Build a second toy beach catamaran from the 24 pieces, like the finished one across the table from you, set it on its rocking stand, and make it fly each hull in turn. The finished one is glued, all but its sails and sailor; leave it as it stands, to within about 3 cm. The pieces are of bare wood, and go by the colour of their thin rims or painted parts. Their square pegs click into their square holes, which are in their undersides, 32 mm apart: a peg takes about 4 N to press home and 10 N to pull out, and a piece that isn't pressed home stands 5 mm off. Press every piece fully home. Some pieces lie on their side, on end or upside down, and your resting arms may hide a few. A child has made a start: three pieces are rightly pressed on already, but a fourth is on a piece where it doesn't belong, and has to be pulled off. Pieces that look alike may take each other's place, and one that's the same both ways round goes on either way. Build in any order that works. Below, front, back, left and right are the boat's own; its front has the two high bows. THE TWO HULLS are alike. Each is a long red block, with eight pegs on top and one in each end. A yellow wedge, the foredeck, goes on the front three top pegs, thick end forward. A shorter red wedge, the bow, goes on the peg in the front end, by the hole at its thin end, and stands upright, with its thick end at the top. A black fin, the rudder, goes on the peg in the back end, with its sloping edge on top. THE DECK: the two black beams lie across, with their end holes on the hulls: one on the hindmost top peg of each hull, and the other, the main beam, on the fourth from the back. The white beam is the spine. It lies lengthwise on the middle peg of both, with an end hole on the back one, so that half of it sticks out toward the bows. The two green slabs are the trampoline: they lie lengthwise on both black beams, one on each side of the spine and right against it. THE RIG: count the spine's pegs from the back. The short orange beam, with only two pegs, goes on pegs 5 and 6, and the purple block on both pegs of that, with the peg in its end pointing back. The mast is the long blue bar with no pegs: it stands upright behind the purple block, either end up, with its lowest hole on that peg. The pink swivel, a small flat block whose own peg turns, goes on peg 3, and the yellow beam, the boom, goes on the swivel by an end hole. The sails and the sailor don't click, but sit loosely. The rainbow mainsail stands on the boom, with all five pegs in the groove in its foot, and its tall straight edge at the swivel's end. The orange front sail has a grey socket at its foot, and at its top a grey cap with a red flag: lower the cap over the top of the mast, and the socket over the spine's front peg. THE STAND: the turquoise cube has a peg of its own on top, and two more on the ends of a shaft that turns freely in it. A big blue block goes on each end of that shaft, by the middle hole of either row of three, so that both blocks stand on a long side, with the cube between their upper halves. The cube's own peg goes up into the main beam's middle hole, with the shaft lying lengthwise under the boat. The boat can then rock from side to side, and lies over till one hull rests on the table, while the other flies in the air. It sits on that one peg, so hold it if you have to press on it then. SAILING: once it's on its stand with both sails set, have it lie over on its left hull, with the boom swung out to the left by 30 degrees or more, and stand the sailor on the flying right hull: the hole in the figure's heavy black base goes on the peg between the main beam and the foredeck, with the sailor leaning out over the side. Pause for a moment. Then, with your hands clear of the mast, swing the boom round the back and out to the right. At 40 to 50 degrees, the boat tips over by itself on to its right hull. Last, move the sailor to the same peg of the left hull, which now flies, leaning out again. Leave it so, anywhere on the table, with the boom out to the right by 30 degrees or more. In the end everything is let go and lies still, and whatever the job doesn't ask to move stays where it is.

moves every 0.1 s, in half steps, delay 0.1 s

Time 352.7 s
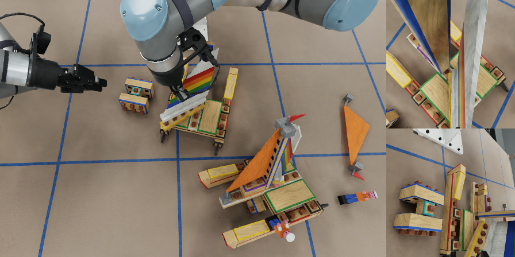C566 R440652351578559519561421494033 L495649343518598512556500417004

L502512500
L502508500
L502506502
L502504502
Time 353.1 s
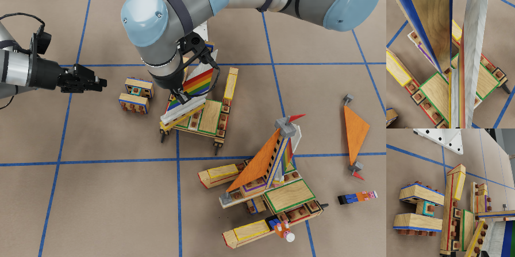C566 R440652351578559519561421494033 L495650342518598512557500418004

L500504502
hold
hold
hold
hold
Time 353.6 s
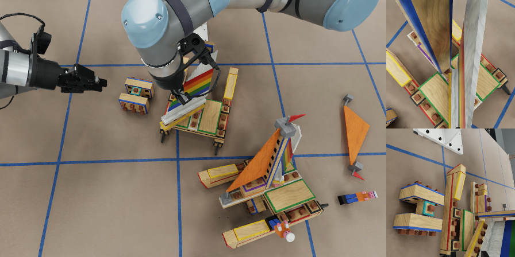C566 R440652351578559519561421494033 L496651343518598512557500418004

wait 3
L500500498
L498500498
L498502496500498500496
L496502496
L498504496
L498504498
L498506498
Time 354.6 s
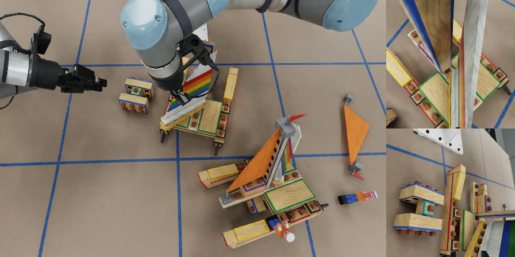C566 R440652351578559519561421494033 L495652342518598512558500418004

L498506498
L500506500
L500506500
L498506500
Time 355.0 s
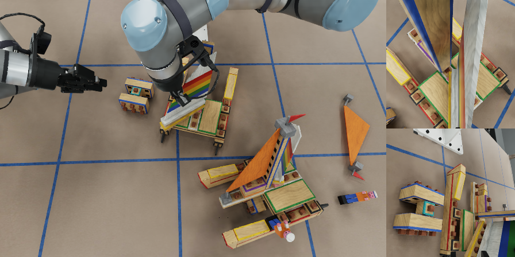C566 R440652351578559519561421494033 L495652342518598512558500418004

L498506500
L498506500
L498506500
L498506500
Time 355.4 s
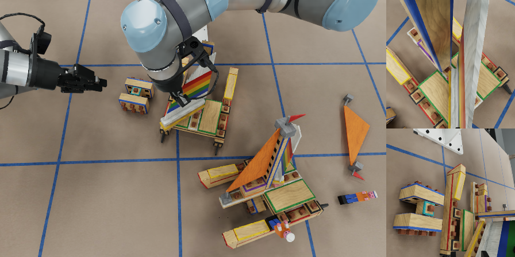C566 R440652351578559519561421494033 L495653342518598512558500418004

L498506500
L498508500
L498508500502500498496
L498508498
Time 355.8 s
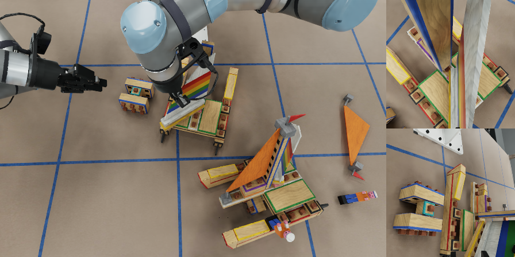C566 R440652351578559519561421494033 L495654342518598513558500418004

L496508498504500496496
L498506498
L498506500
L498506500504500496496
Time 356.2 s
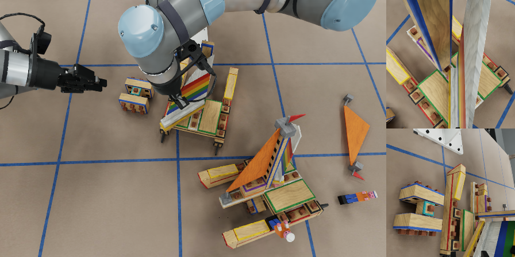C566 R440652351578559519561421494033 L494654341519597514558500418004

L498506500
L498506500
L498504500
L498504502
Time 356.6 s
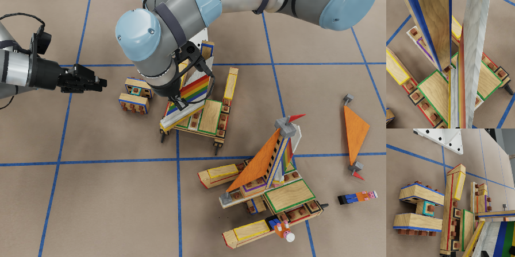C566 R440652351578559519561421494033 L494655341520597515558500418004

hold
hold
hold
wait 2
L500500500500500498540
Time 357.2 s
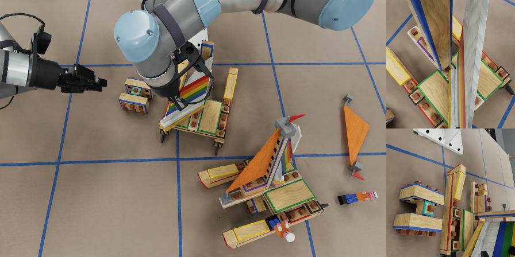C566 R440652351578559519561421494033 L494655341520597515558500418004

L500500500500500498540
L500500500500500498540
L502500500500500498540
L498482496500500500530
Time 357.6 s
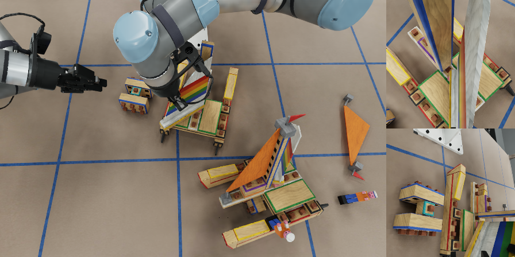C566 R440652351578559519561421494033 L494655342521596515558500418036

L494464494500500500516
L491436486
L487410479
L491404474498502500500
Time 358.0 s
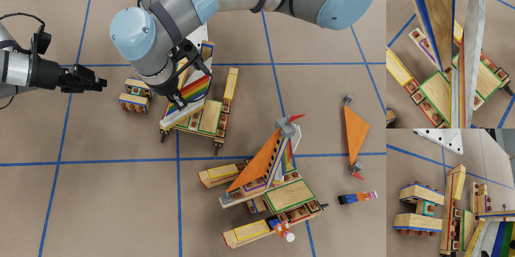C566 R440652351578559519561421494033 L493650341522596516558500418045

L495408472
L506416458496504506500
L517424445495506512500
L525438441493504516500
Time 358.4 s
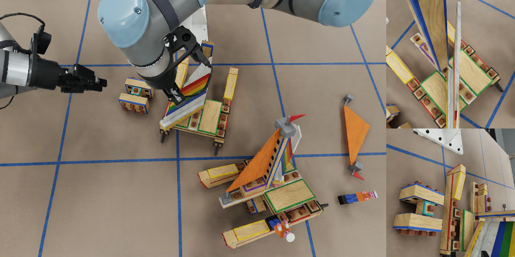C566 R440652351578559519561421494033 L493641337521597515557500418045

L531448439493504520500
L562458451493498518500
L596464465493494518500
L641464489493488512500
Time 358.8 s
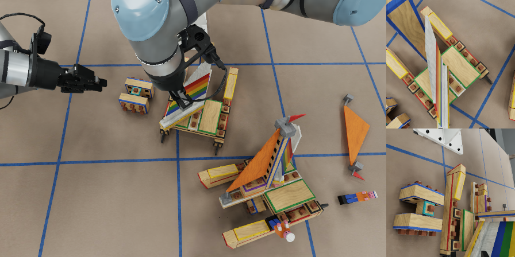C566 R440652351578559519561421494033 L498635331514598512556502417045

L680464511494484508500
L709470530494478500500
L726476541494472496500
L736490544492460492500
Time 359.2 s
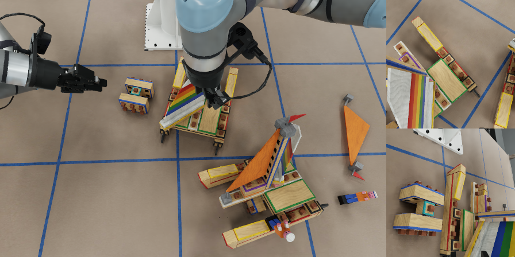C566 R440652351578559519561421494033 L522631333511599510563501422045

L742502542489450489500
L743518536485438487500
L745532530481430485500
L743544522479420483500
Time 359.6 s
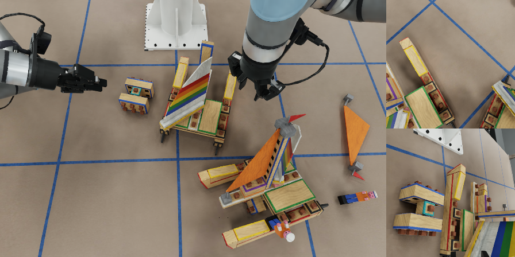C566 R440652351578559519561421494033 L548632337514599508577495436045

L741554518475414481500
L740564512473408481500
L738570508471404481500
L736576502469398478500
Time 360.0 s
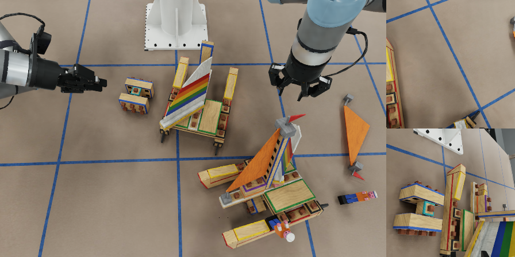C566 R440652351578559519561421494033 L576639339520598504593483469045

L736580498469396478500
L735582492467390476500
L735584488465388476500
L733586477463380476500
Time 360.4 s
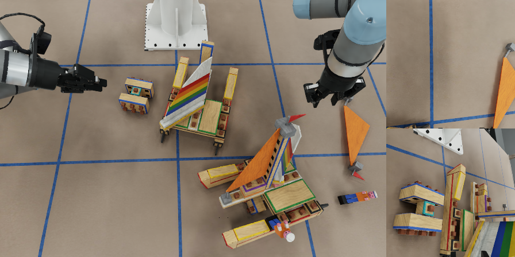C566 R440652351578559519561421494033 L604649338528596502595472514045

L732588467461374476500
L717584447457368476500
L702582430455364474500
L666576414457360474500
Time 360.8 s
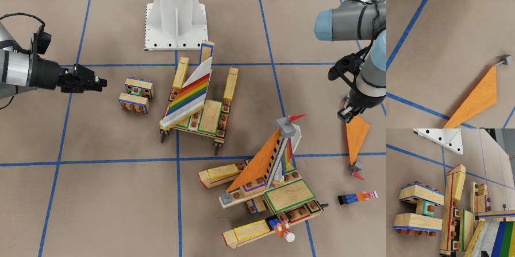C566 R440652351578559519561421494033 L633661332537593504565471570045

L637572403457356474500
L595566399461354474500
L563564399465352474500
L531560403469350474500
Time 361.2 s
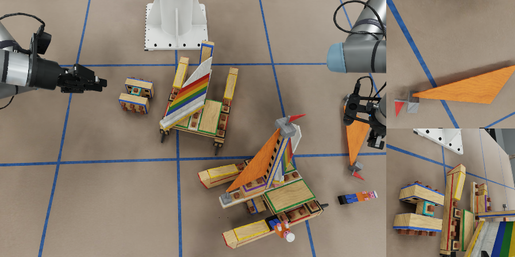C566 R440652351578559519561421494033 L646670320542590514510480598045

L506558410473348477500
L488554419479356479500
L478548427481364481500
L477540439485384483500
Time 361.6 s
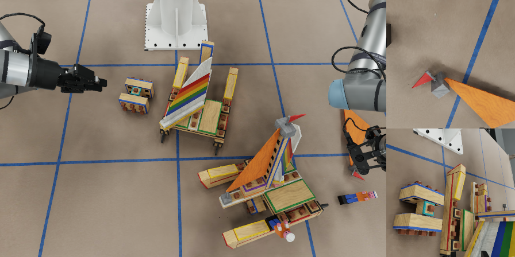C566 R440652351578559519561421494033 L645678310537588530451491587045

L477534447487400485500
L482524459491424490500
L488518467492444494500
L493510480496464496500
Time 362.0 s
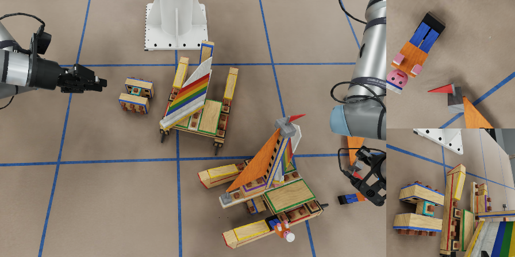C566 R440652351578559519561421494033 L643681305530588537425498566045

L497504486496478498500
L498500492498488498500
L500498494498494500500
L502498496
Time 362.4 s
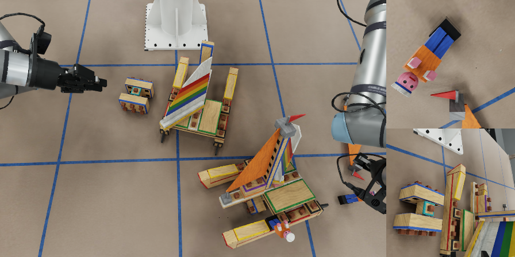C566 R440652351578559519561421494033 L642682304528588539420499560045

L502498496
L502498498
hold
hold
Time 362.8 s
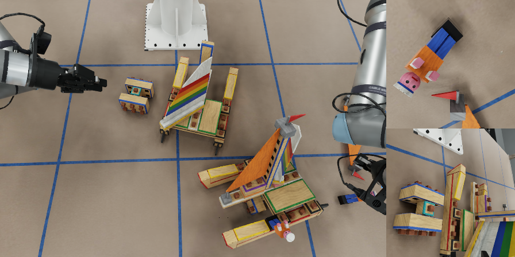C566 R440652351578559519561421494033 L642682304527588538419499559045

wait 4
L502514502
L504526504
L506548508
L509566514
L511574521
L515578525
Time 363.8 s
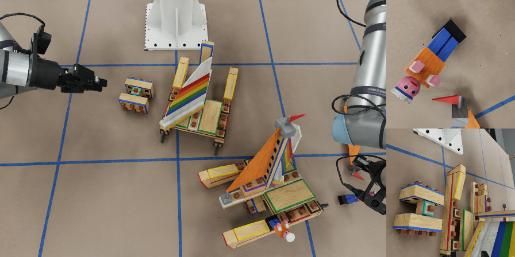C566 R440652351578559519561421494033 L644687304527588538419499559045

L513566523
L511554521
L507538516
L504524510
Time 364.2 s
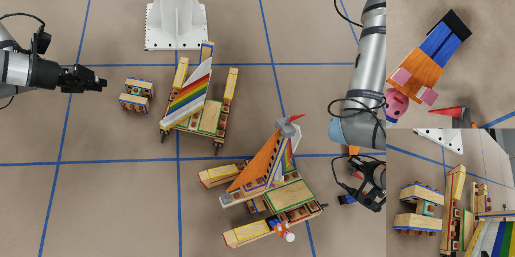C566 R440652351578559519561421494033 L645694307527588538419499559045

L502516508
L500510506
L500508504
L498506504
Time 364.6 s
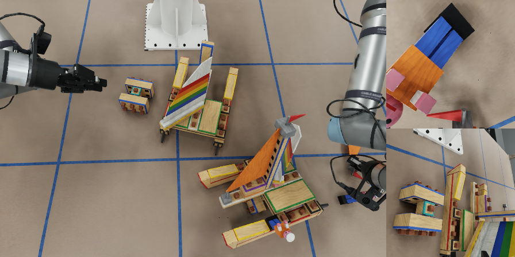C566 R440652351578559519561421494033 L646696307527588538419499559045

L498504502
hold
hold
hold
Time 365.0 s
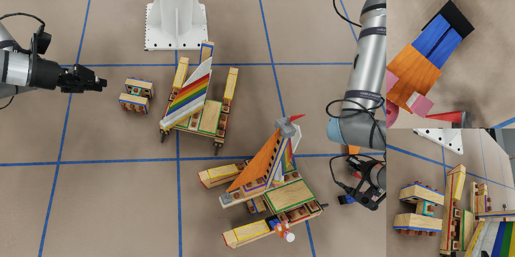C566 R440652351578559519561421494033 L646696308527588539419499559045

hold
hold
hold
hold
hold
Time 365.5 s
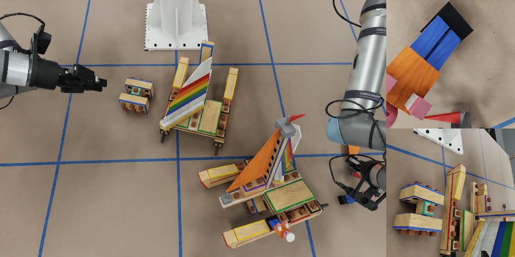C566 R440652351578559519561421494033 L645696308527588539419499559045

hold
L502500500500500500460
L502500500500500500460
L502500500500500500460
hold
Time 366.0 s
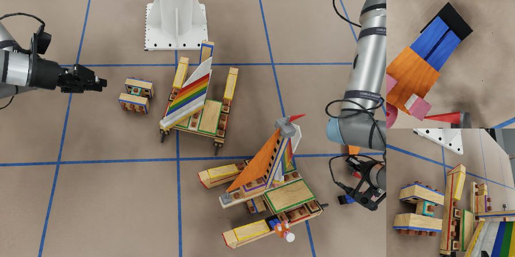C566 R440652351578559519561421494033 L645696308527588539419499559032

L502500500500500500467
L502500500500500500474
L502482502500500500474
L502464502500500500474
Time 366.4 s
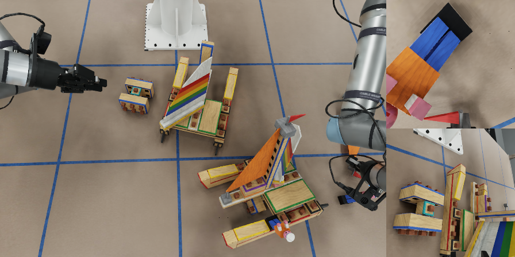C566 R440652351578559519561421494033 L645696308527588539419499559025

L496420496500518500490
L492380492502538500490
L477338485502570502490
L465306480504598504490
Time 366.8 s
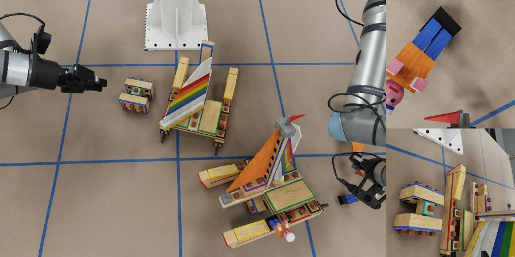C566 R440652351578559519561421494033 L644686307531588536426499567025

L447286483508620504490
L430276489512634503490
L410278498516642501490
L396282507518646499490
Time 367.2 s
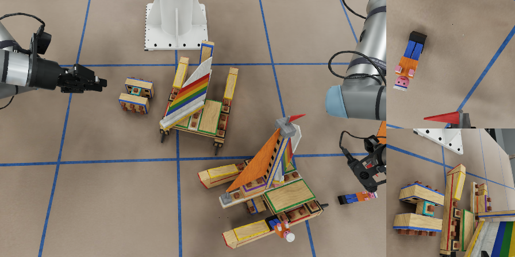C566 R440652351578559519561421494033 L636660304543588520468495595025

L377292518522650497490
L362302527526652495490
L350312539528652491490
L340322546531652487490
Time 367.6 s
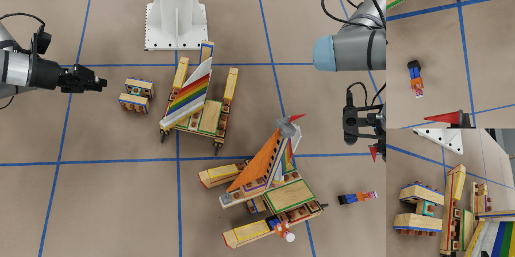C566 R440652351578559519561421494033 L621635306549587498530485594025

L331334554531652483490
L325340559531654481490
L320352567531654480490
L320360573531654476490
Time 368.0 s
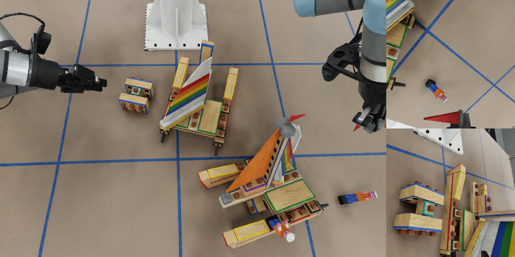C566 R440652351578559519561421494033 L601615312547586478578472556025

L322370579529652473490
L324378583528652469490
L329388588524652467490
L335396590522652465490
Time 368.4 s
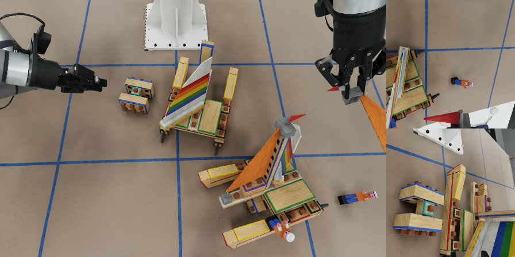C566 R440652351578559519561421494033 L579600321536585462591459495025

L343404592518652463490
L351412593514652463490
L363422593510652460490
L371428594506652460490
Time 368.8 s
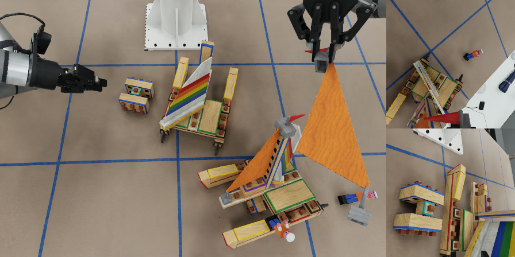C566 R440652351578559519561421494033 L561588332520584450562449440025

L385438592500652458490
L395444593496652458490
L407454590490652457490
L420462586484652459490
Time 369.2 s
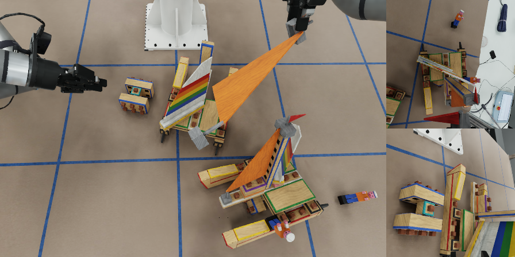C566 R440652351578559519561421494033 L547581343500583444505444417025

L434474581478650459490
L444482577474650461490
L454492572466648462490
L461500568462648464490
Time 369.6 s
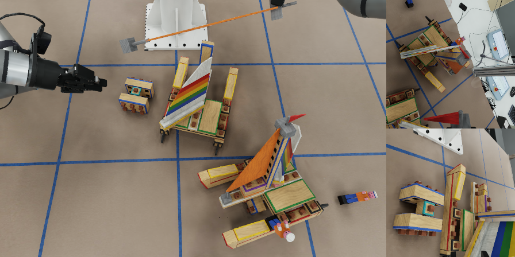C566 R440652351578559519561421494033 L539578352477580444447442438025

L469510561456648468490
L475518555451646470490
L478528547445646475490
L480540539443644479490
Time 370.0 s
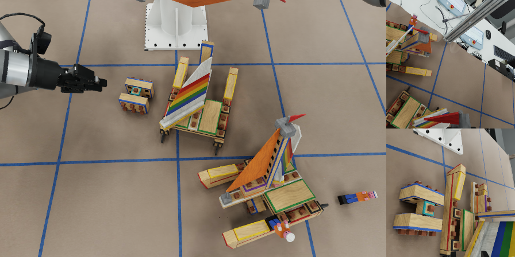C566 R440652351578559519561421494033 L534579359454575452417444493025

L476552533437644485490
L475562527434644489490
L469576520430642495490
L463584514430640501490
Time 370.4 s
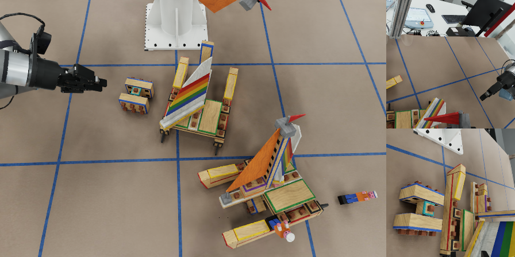C566 R440652351578559519561421494033 L530585363433568468429456555025

L449596510427638508490
L440606503429638517490
L430606501433628523490
L426606496439618525490
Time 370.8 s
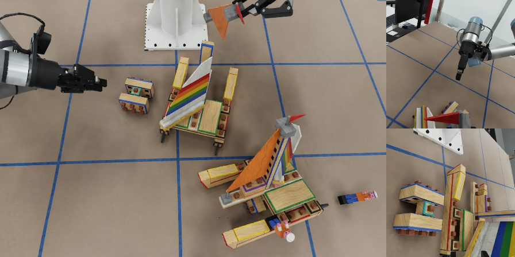C566 R440652351578559519561421494033 L523597364419559493475476594025

L434600497451596524490
L444596499459578520490
L462582500473552515490
L476568501484532509490
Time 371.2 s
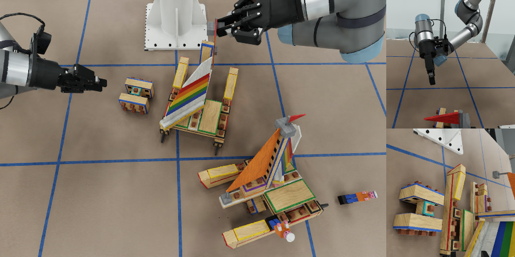C566 R440652351578559519561421494033 L516608363416551515515496599025

L486548501492518506490
L492530502496510502490
L496518502
L498510502
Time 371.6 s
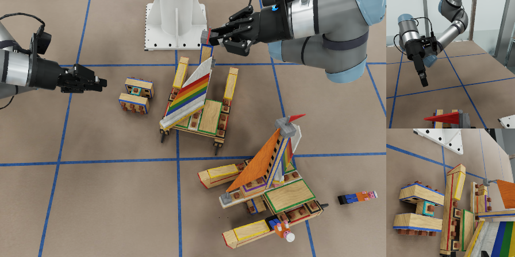C566 R440652351578559519561421494033 L514614363416550519522500597025

L498506500
L500502500
L500502500
hold
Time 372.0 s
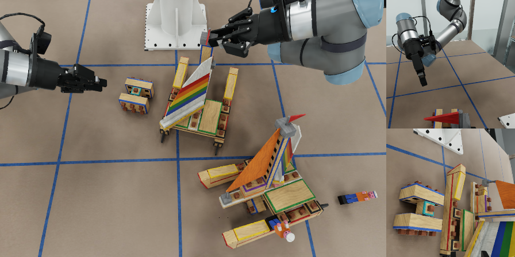C566 R440652351578559519561421494033 L514614364416550520523500597025

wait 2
L500500500498500504490
L500502500496500508490
L500504500493502512490
L500506498494500510490
L502508498496500508490
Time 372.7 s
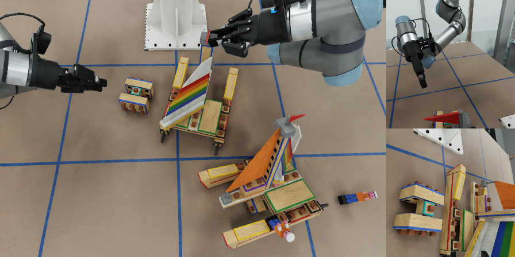C566 R440652351578559519561421494033 L514615364414548519524503597025

L502508498
L502508498
L502510500
L502508500
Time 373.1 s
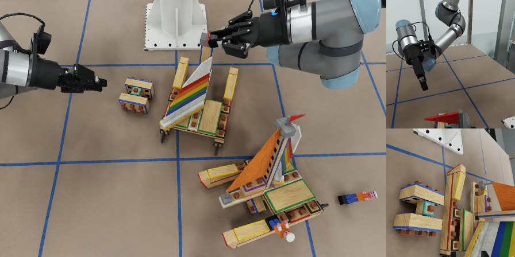C566 R440652351578559519561421494033 L514615364413546519524505597025

L502508500
L502508498
L502508498
L502508498
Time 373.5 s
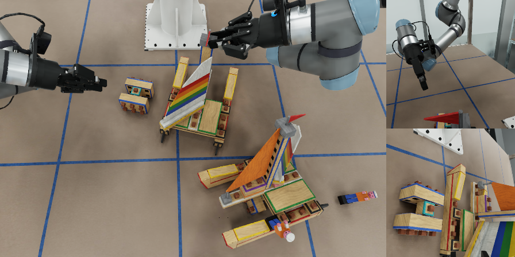C566 R440652351578559519561421494033 L514616364413546519524505597025

L500508498
L500510498
L500508500
L500508500
